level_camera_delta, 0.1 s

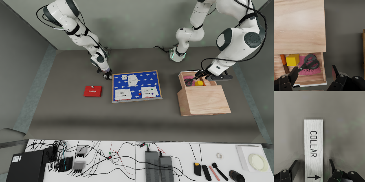R -391 1041 567, -7 100 1, 26 1 97, 66. L 469 659 329, 0 100 0, -100 0 1, 72. Camera 1054, -4 94 33, 100 4 0

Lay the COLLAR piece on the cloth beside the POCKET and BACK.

R502502499501500500483 L500500500500500500499
